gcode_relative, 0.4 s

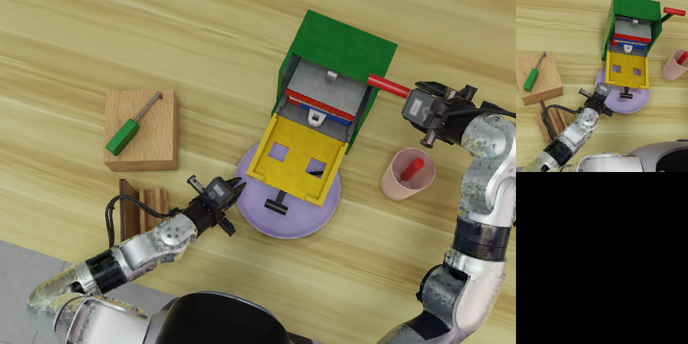R 421 -136 283, 49 53 -69, -84 8 -54, 33. L 279 84 59, 81 -39 -43, 44 90 2, 8. Camera 73 -18 978, 25 8 -97, 31 -95 0

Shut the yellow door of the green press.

T1 G91 G1 X0.0 Y0.0 Z0.0 A0.0 B0.0 C0.0 S34.0
T2 G91 G1 X-0.4 Y-10.1 Z-5.8 A-1.7 B-1.2 C0.7 S6.7
